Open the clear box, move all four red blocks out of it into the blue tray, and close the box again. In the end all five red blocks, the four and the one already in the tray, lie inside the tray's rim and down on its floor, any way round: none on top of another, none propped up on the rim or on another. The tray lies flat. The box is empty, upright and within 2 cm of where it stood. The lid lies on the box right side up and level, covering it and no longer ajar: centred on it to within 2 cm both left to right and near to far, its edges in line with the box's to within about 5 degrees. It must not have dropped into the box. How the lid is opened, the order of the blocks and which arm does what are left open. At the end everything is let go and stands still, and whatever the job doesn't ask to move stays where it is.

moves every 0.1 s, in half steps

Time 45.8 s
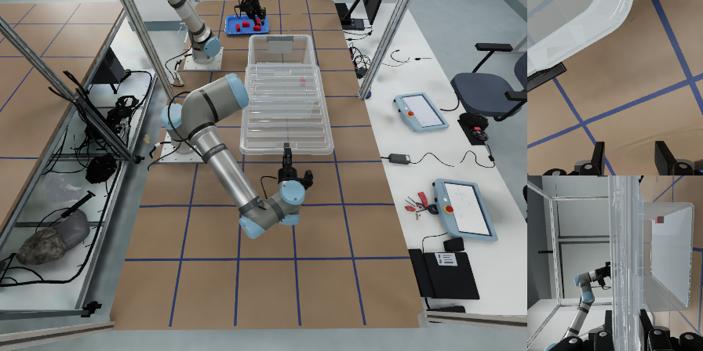C561 R526693397501500600500600500024 L498705646528596507415521549048

L623448314510554504500
L625456312512556504500
L625464310512558504500
L627472310512560504500
L629480310512560504500
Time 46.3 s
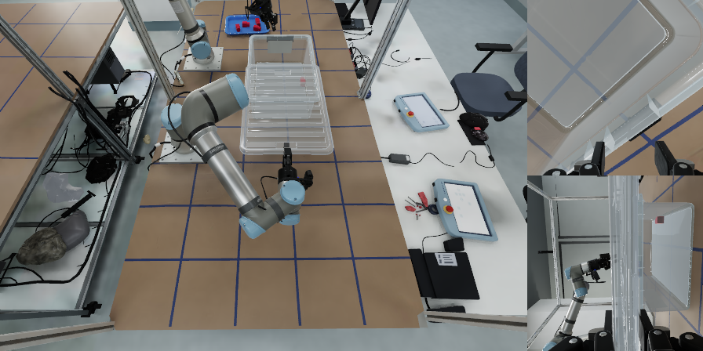C561 R526693397501500600500600500024 L517699618527596504433516572048

L629490310512562504500
L629500308512562504500
L629516310514562504500
L629528310514564504500
L625554316514562504500
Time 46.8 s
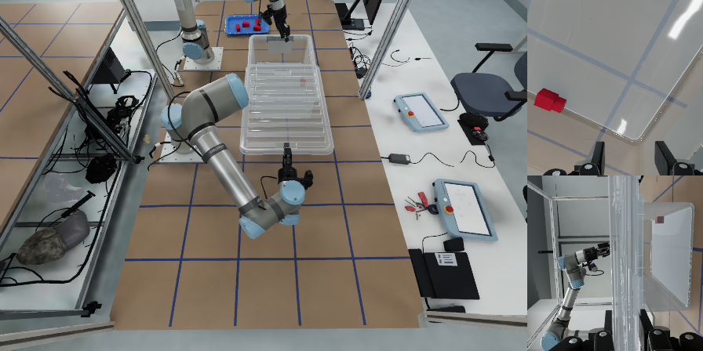C561 R526693397501500600500600500024 L536699590526596502459509591048

L623574322512562504500
L613604338512558504500
L604630350510556504500
L590638375510548504500
L576640393508542502500
